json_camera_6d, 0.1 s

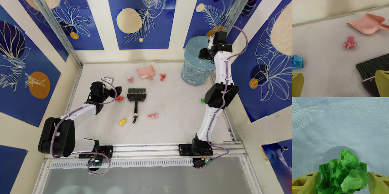R 411 -283 866, 12 -20 97, 98 15 -9, 52. L -218 -77 862, 28 -52 81, 95 25 -17, 83. Camera 846, -1 -51 -86
{"right": {"position": [0.411, -0.283, 0.866], "rotation": [0.132, -0.968, -0.212, 0.984, 0.154, -0.094], "gripper": 0.052}, "left": {"position": [-0.218, -0.077, 0.862], "rotation": [0.116, -0.817, -0.564, 0.952, 0.254, -0.172], "gripper": 0.083}}

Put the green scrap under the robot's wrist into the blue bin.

{"right": {"position": [0.418, -0.296, 0.883], "rotation": [0.123, -0.958, -0.259, 0.982, 0.155, -0.108], "gripper": 0.084}, "left": {"position": [-0.218, -0.078, 0.862], "rotation": [0.116, -0.817, -0.564, 0.952, 0.254, -0.173], "gripper": 0.082}}
